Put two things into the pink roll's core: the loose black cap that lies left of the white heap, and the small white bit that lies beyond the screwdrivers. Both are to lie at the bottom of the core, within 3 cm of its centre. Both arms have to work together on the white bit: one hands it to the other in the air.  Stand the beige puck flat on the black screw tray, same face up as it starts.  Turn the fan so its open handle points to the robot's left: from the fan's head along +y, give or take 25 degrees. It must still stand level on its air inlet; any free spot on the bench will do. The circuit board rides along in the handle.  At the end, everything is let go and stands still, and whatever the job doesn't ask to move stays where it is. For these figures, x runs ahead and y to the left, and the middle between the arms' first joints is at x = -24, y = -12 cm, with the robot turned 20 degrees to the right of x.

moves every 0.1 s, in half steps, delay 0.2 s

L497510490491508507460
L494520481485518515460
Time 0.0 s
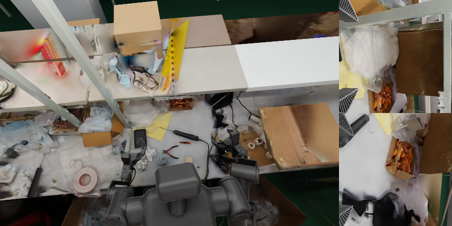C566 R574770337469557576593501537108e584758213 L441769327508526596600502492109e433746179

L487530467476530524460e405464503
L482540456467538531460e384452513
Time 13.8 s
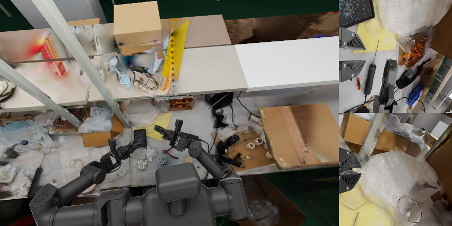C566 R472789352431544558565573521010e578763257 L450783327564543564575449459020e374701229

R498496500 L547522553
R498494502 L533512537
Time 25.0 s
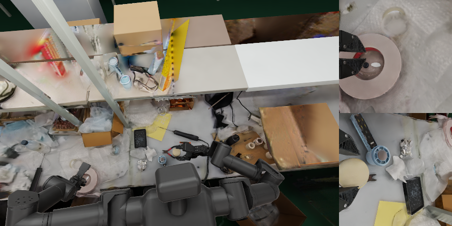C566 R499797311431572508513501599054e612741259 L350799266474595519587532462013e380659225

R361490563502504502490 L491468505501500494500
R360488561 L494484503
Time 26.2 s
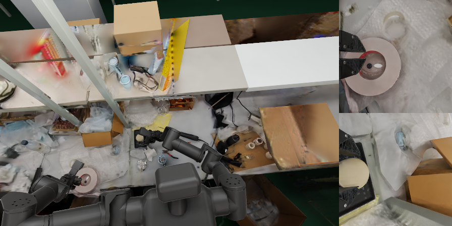C566 R439812338430571512517500599054e553753284 L350793267480596519589526462013e383654224

R496512502e504486518
R501504506
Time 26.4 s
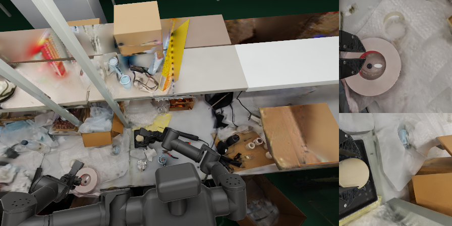C566 R438816338430571512517501599054e551752284 L350793267480596519589526462013e383654224

R504502504
hold
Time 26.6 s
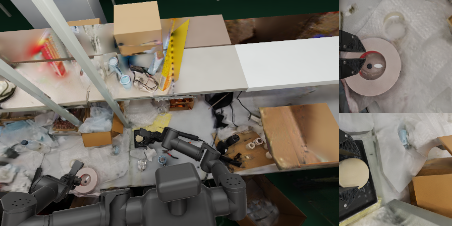C566 R438817338431571512517500599054e552751285 L350793267480596519589526462013e383654224

hold
R500498502500502500528
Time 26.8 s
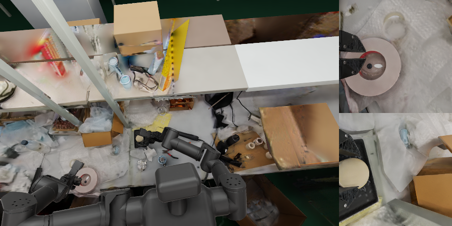C566 R438817338431571512517500599054e552751286 L350793267480596519589526462013e383654224

R500496502500502500528
R506470499500500502523
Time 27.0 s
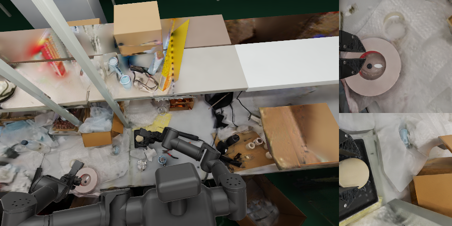C566 R438817338431571512517500599056e552751286 L350793267480596519589526462013e383654224

R512446497500500502509
R531410491e548486523
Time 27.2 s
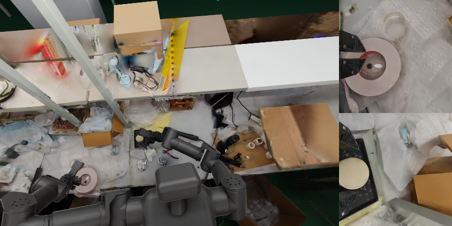C566 R438816338431571512517500598076e552751286 L350793267480596519589526462013e383654224

R544386482e560482524
R570410457498504480500
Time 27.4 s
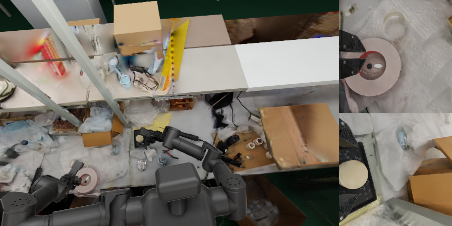C566 R440810337430571511517501598081e556750287 L350793267480596519589526462013e383654224

R585446428494508459500
R585466406490506455500
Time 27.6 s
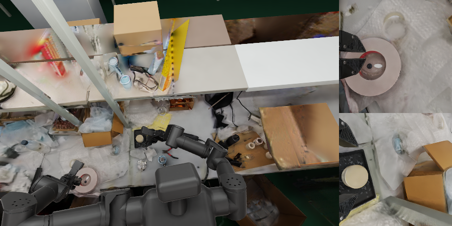C566 R449799333436576512520501598081e560749289 L350793267480596519589526462013e383654224

R581472405490506459500
R611490406492508453500e514428568
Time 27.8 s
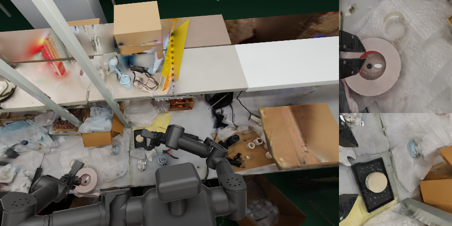C566 R455797325445583511522502598081e560748290 L350793267480596519589526462013e383654224

R639498387491508445500e528422567
R648504380489508443500e538424562
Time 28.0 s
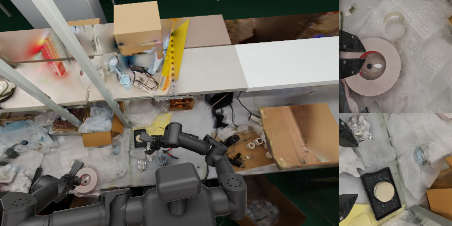C566 R458797319451587509523503597081e559745293 L350793267480596519589526462013e383654224

R656512384489510443500e543424558
R648516408491510447500e541428552
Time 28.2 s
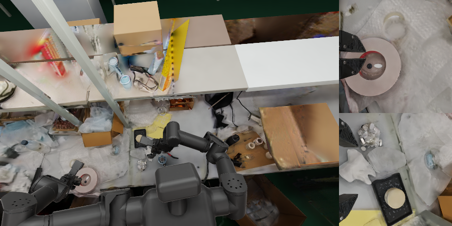C566 R464797310459591507524503597081e561740297 L350793267480596519589526462013e383654224

R633520432492510453500e536436542
R592516465497506468500e524458526
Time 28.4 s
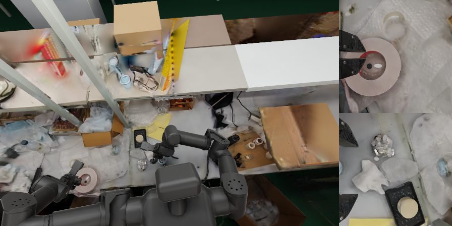C566 R470798304466594506525503597081e563737300 L350793267480596519589526462013e383654224

R536508497503500488500
hold
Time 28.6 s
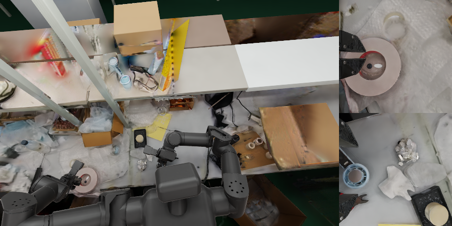C566 R481799297480598504529502596081e565732303 L350793267480596519589526462013e383654224

hold
hold
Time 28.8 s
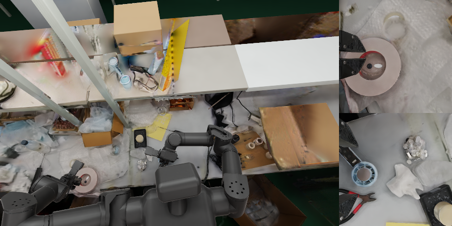C566 R484800297483598504529501596081e566731304 L350793267480596519589526462013e383654224

hold
R500514502
R500530502
R498546500e496506496
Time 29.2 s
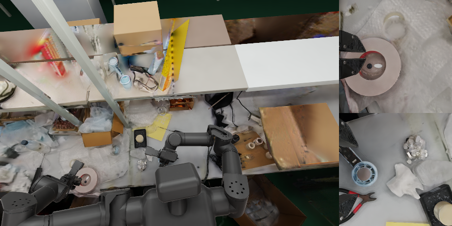C566 R484801298483598505529500596081e566731304 L350793267480596519589526462013e383654224

R496552498e494504497
R498550504
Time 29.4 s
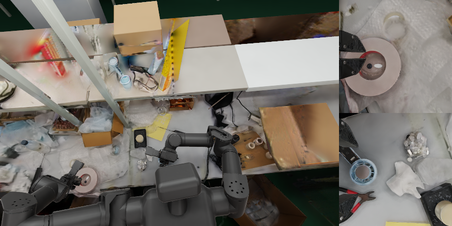C566 R484805298483598505529501596081e566732303 L350793267480596519589526462013e383654224

R496550500
R494538495
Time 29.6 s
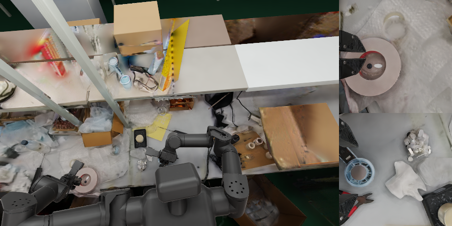C566 R483809299483598505529500596081e566733303 L350793267480596519589526462013e383654224

R497526494e492498503
R496512496e495492508
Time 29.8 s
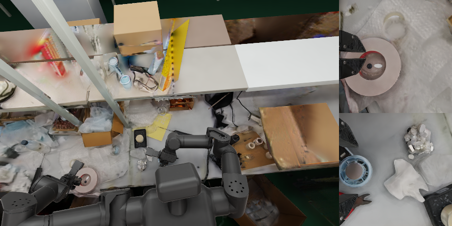C566 R483813299483598506529500596081e566734302 L350793267480596519589526462013e383654224

R500504500
hold
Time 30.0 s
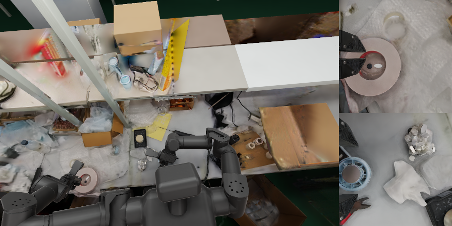C566 R483816298483598505529500596081e565734302 L350793267480596519589526462013e383654224

hold
hold
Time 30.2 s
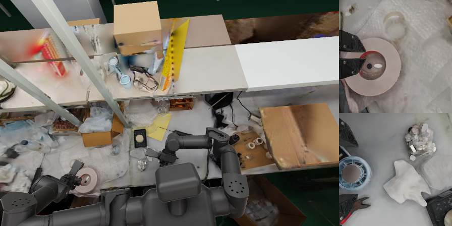C566 R483816298483598505529500596081e565734302 L350793267480596519589526462013e383654224

R500500500500500500474
R500500500500500500474
R500500500500500500480
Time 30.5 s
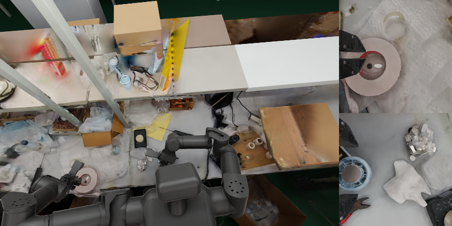C566 R483816298483598505529500596076e565734302 L350793267480596519589526462013e383654224

R500500500500500500493
hold
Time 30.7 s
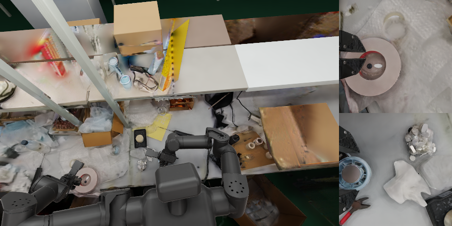C566 R483816298483598505529500596061e565734302 L350793267480596519589526462013e383654224

hold
hold
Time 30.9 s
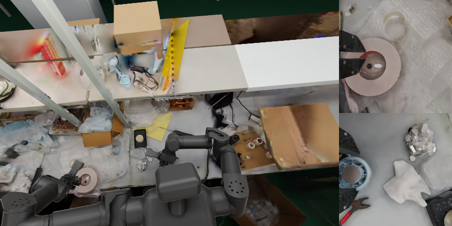C566 R483816298483598505529500596059e565734302 L350793267480596519589526462013e383654224

R500486500
R500474500500504500500
R506468499500524500500
R512470497500544500500
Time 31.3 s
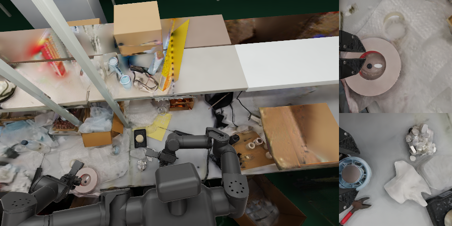C566 R483814298484599505530500596059e565733303 L350793267480596519589526462013e383654224

R521486490498558500500
R522496484496564502500
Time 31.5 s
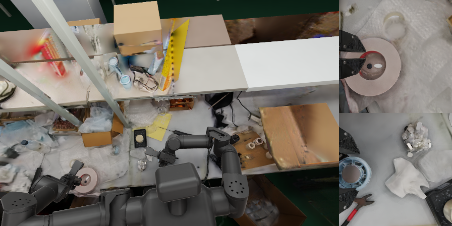C566 R483811298484598507540499592059e567734302 L350793267480596519589526462013e383654224

R524502478496566502500e543524472
R522502478496564502500e537520473
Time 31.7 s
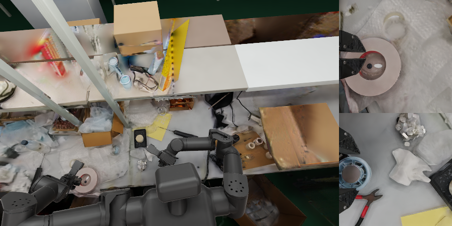C566 R486810298487598512564499577059e572737299 L350793267480596519589526462013e383654224

R526502480496562500500
R524502480496564502500
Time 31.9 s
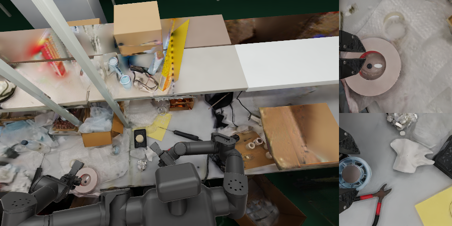C566 R487810297489599513577500564059e575739296 L350793267480596519589526462013e383654224

R520500478496566504500
R522500480498566502500e499464534
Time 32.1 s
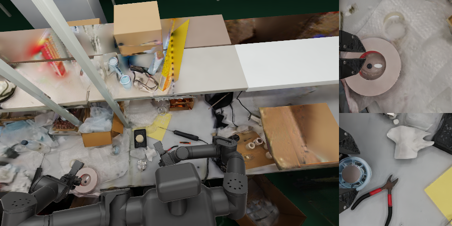C566 R490810296493599515592501538059e578742293 L350793267480596519589526462013e383654224

R525500486500564500500e481450548
R525498490500562500500
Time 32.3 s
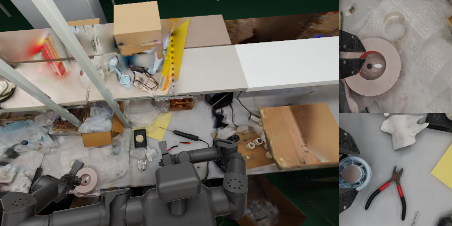C566 R492810294495599514598502520059e579741293 L350793267480596519589526462013e383654224

R519508488500550500500
R513518487500540500500e467494513
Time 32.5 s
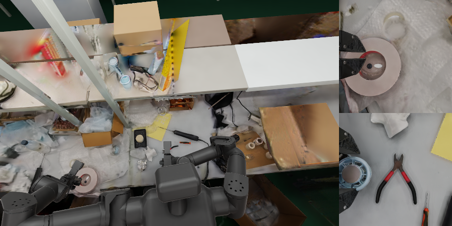C566 R495810293498599515600503495059e577737297 L350793267480596519589526462013e383654224

R507524491500522500500e473494511
R502524498500508500500
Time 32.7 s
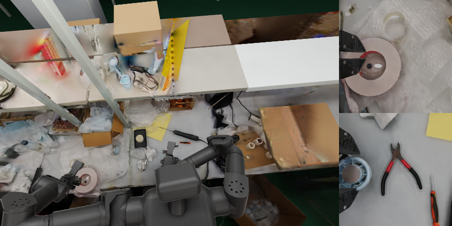C566 R497812292501599515597503474059e573736300 L350793267480596519589526462013e383654224

R500516502
R498510500e485484515
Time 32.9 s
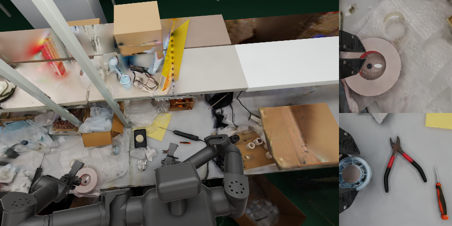C566 R497814291502599515596503471059e572735300 L350793267480596519589526462013e383654224

R498508498e480476520
R500506504
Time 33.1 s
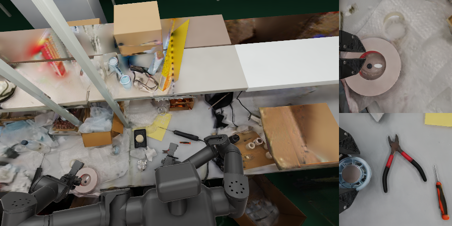C566 R497816291502599514595503470059e571734301 L350793267480596519589526462013e383654224

R502506502
R502508502
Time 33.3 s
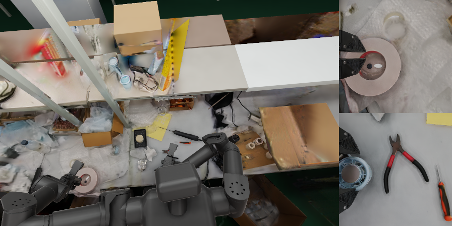C566 R497816291502599514596503470059e569733302 L350793267480596519589526462013e383654224

R502506500e487484513
R502506500e487484513
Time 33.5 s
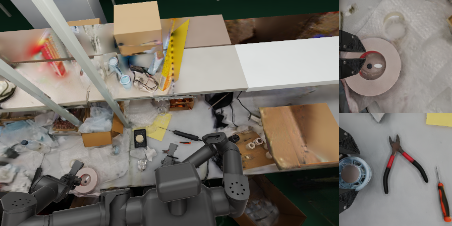C566 R497816292501599515596503471059e569732303 L350793267480596519589526462013e383654224

hold
hold
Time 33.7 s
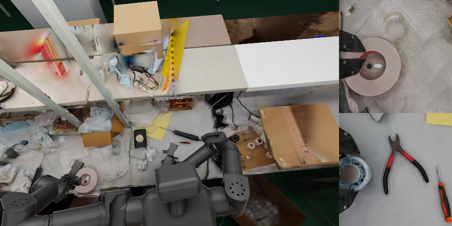C566 R497817292501599515595503470059e568731303 L350793267480596519589526462013e383654224

hold
R502500498500500500523
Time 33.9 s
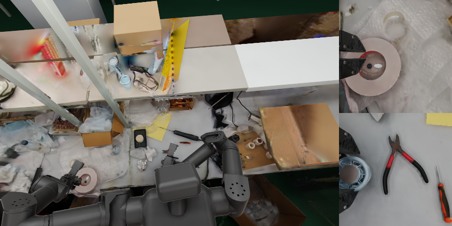C566 R497817292501599515596503471059e568731304 L350793267480596519589526462013e383654224

R502500498500500500523
R500482500500500500518
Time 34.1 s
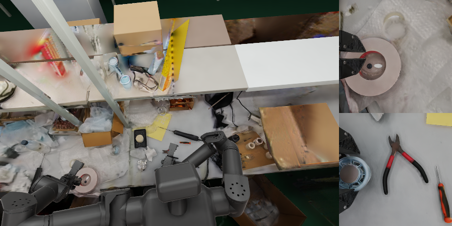C566 R497817292502599515596503471060e568731304 L350793267480596519589526462013e383654224

R500464500500500500507e486464523
R496438502502494500500e481442532
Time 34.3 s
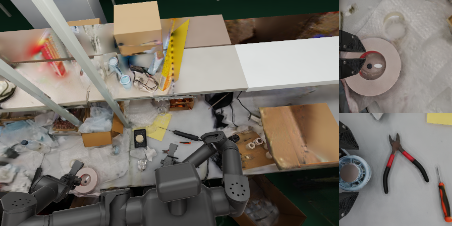C566 R497816291502599515596502471079e567729305 L350793267480596519589526462013e383654224

R493416505504488498500
R495420506504484498500
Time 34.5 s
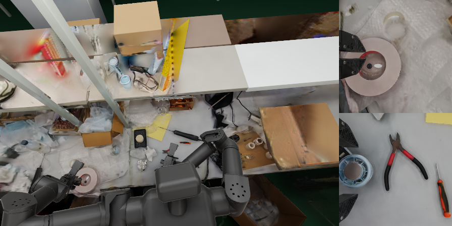C566 R498813291502599514596502471081e567727306 L350793267480596519589526462013e383654224

R493432505504482498500
R498452504502486498500e486438523
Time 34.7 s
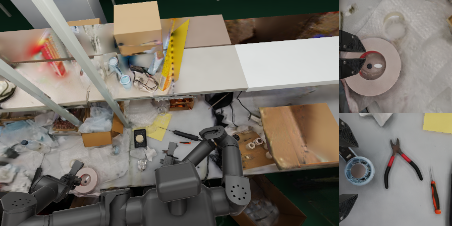C566 R498805291503599515597501475081e565721309 L350793267480596519589526462013e383654224

R496464504502490500500e482440520
R495478508504494500500
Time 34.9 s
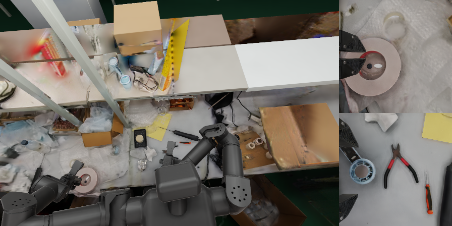C566 R497799291503599516598500481081e565716311 L350793267480596519589526462013e383654224

R498492504
hold
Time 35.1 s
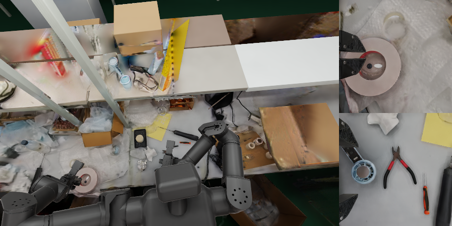C566 R497796292503599517599500484081e563711313 L350793267480596519589526462013e383654224

hold
hold
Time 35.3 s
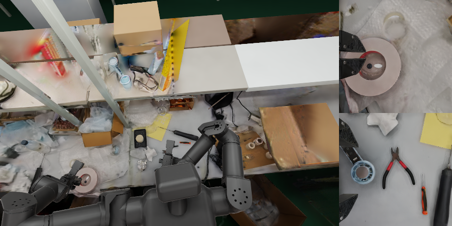C566 R497796292503599517599500484081e563710313 L350793267480596519589526462013e383654224

hold
hold
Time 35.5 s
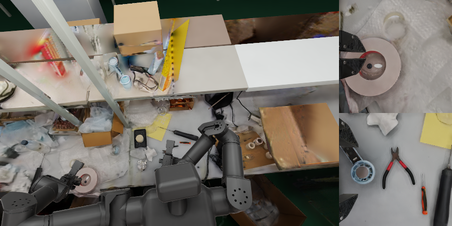C566 R497796292503599517599500484081e563710313 L350793267480596519589526462013e383654224

hold
hold
